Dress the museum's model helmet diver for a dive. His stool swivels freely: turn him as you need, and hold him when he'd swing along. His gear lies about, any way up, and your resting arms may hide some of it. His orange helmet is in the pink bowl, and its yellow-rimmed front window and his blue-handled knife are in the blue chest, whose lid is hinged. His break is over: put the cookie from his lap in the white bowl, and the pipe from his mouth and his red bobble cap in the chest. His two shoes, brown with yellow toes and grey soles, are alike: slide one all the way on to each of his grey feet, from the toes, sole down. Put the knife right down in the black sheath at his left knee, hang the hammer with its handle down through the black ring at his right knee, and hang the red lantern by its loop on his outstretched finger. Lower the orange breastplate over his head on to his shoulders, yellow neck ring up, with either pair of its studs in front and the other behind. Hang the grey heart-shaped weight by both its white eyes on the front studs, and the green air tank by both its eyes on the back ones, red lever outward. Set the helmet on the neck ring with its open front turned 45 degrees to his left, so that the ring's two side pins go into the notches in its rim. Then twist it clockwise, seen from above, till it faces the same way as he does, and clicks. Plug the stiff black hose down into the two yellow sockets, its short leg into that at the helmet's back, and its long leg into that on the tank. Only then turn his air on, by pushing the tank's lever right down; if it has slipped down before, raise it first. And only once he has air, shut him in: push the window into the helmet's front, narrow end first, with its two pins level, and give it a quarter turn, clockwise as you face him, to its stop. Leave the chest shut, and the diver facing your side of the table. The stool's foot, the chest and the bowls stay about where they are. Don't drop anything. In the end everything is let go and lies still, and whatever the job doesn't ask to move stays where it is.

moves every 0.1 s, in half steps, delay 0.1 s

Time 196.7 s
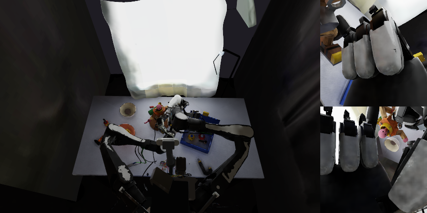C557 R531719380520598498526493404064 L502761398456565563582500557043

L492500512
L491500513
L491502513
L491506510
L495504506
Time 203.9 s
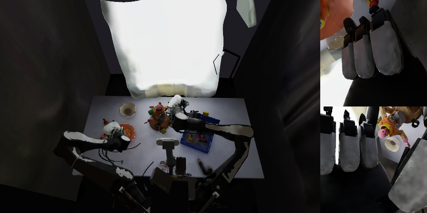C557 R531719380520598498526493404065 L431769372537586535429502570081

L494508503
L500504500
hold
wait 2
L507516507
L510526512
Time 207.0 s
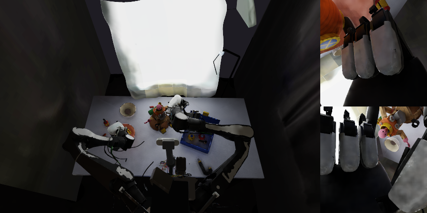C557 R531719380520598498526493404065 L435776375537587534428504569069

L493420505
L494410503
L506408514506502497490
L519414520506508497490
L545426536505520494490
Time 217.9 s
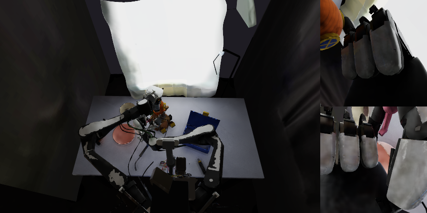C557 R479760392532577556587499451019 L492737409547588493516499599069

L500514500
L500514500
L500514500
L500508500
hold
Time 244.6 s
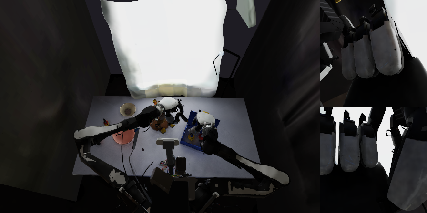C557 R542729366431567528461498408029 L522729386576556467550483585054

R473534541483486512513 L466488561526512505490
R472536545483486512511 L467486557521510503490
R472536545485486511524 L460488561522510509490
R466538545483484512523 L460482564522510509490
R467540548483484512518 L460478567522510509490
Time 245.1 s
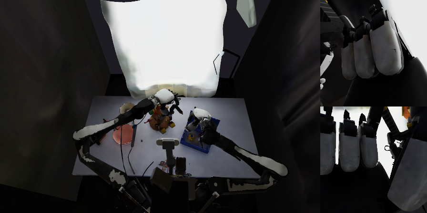C557 R536736375422561512472483406047 L514726398570565470560471575054

R464542548483484512516 L460478570519508512490
R464546548484486515513 L460480570518506516490
R462548547484484515510 L459482574522508520490
R474532531490490507507 L476488546513506512490
R486514515497496503506 L476490543509504511490
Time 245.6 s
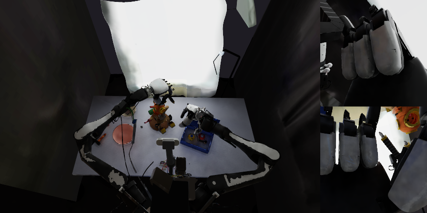C557 R529746385416554496485469406058 L504722414560576477566468568054

R493504502500498500505 L468492549511506518490
R497502500500498500505 L464490559511506521490
R499502501500500500505 L461500551507508528490
R499502501500500500505 L463514537504514534490
R500502500499500499505 L474528514500516535490
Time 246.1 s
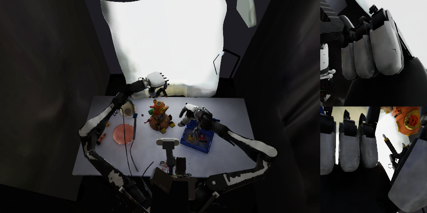C557 R528746385415552495486469406059 L495723424541588478577479561054

R500500500499500499505 L486530498497514530490
R499498501500500500505 L491526492497512524490
R500500500500500500505 L498520493498510514490
R500500500500500500505 L500516497499506507490
L499516499499502504490
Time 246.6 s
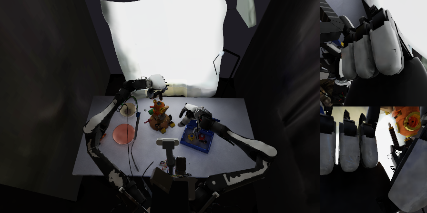C557 R528746385415553495486468406059 L492728423524593473584494554054

L497518497497502506490
L497516497499502507490
L500516497500502506490
L500514497
L499508499
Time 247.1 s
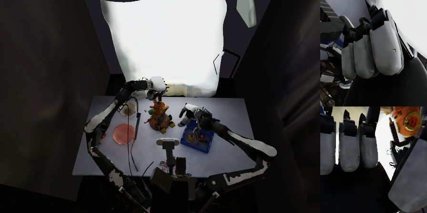C557 R528746385415553495486468406059 L491732423520594472585498553054

hold
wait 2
L503504500499500501490
L503508500499498501490
L500512500
L500514500
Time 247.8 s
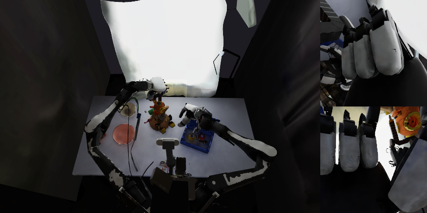C557 R528746385415553495486468406059 L491734423519594472585499553054

L501514499
L501514499
L501514499
L500514500
L500514500
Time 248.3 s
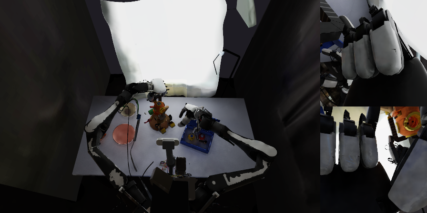C557 R528746385415553495486468406059 L491737422519594472584499553054

L500514500
L499510501
L497506500
L499506499
L499506499
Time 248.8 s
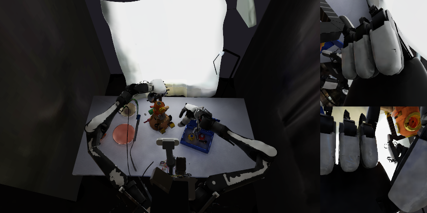C557 R528746385415553495486468406059 L492738423519594472584498554054

L497506497
L497506497
L497504500
L497504500
L499504499
L500504497
L499504499
L500500500
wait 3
L500500500500500500525
L500500500500500500525
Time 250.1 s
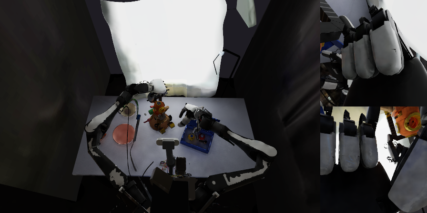C557 R528746385415553495486468406059 L492738423520594472584498554054

L501500499500500500522
L503492503503500497513
L503490506503500497509
L502492504500498497506
L501494501500498497505
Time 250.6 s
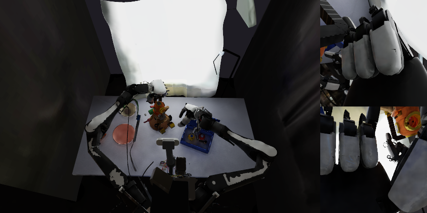C557 R528746385415553495486468406059 L491739422518594472585499553069

L501496501501500499505
L500498500501500499505
L497486503
L495474509
L491450516
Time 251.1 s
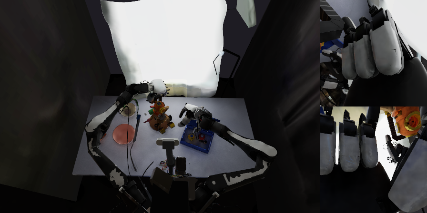C557 R528746385415553495486468406059 L492737423519594472585498553070

L485434522
L491452516
L499480510
hold
L501504499
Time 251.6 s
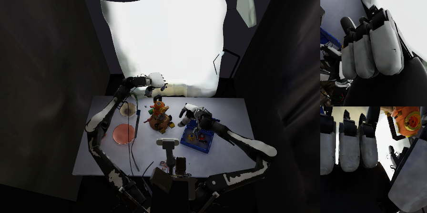C557 R528746385415553495486468406059 L490727426520594473584497554070

hold
hold
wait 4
L486512509491488498500
L471522520484476494500
L465540517480472492495
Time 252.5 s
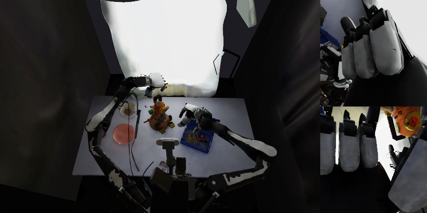C557 R528746385415553495486468406059 L489729426523593469582499557070

L468550511478472491495
L473560497477474490488
L474564487477474490490
L471554481477474490483
L465544482476474491487
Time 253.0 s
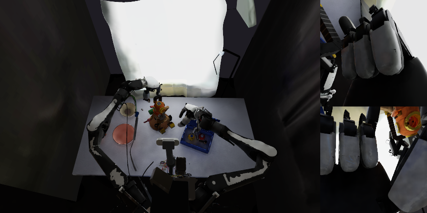C557 R528746385415553495486468406059 L483742426538583459567506574060

L468534481477474492487
L470532483477474492492
L471536484481478494500
L478536485484480494500
L485530486486482495500
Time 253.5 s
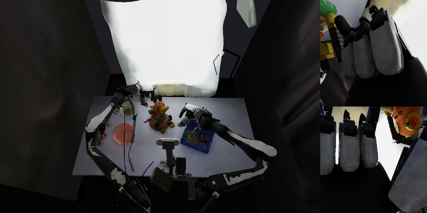C557 R528746385415553495486468406059 L477752421554570453550518585045

L495522487493492499500
L502516489
L505512488
L505510488
L504508490
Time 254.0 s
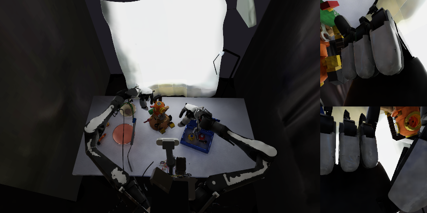C557 R528746385415553495486468406059 L477756418556568452547521586045

L505508491
L505508491
L504506493
hold
hold
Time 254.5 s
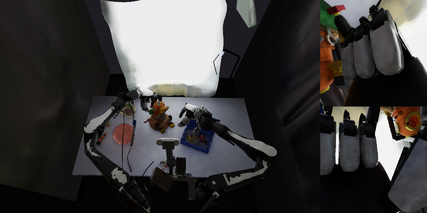C557 R528746385415553495486468406059 L478758416555568452547521585045

hold
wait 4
L500504503
L500510503
L500512503
L496510499
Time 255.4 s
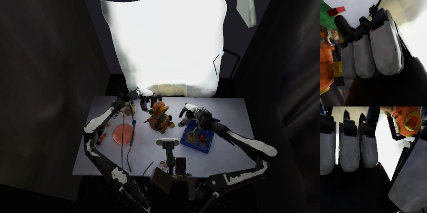C557 R528746385415553495486468406060 L478759417556568453547521586045

L493510496
L493508493
L493510493
L493512493
L493512493
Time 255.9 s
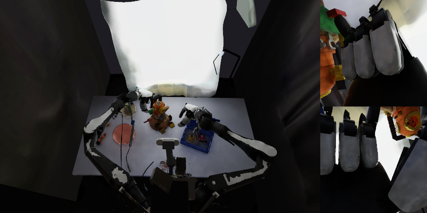C557 R528746385415553495486468406060 L477760416557568453547520586045

L495514493
L497516494
L497514494
L498514496
L500514497
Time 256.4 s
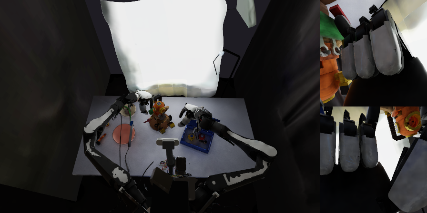C557 R528746385415553495486468406060 L476763415557568453547520586045

L500514497
L501512499
L499516499
L497514497
L497512497
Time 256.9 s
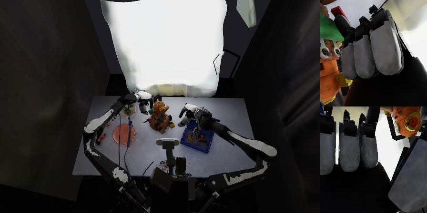C557 R528746385415553495486468406060 L476764415559566454546520587045

L497512497
L496512496
L496512496
L496512496
L494510497
L500500500500500500500
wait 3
L493492502
L487486505
L471472517
L462458530
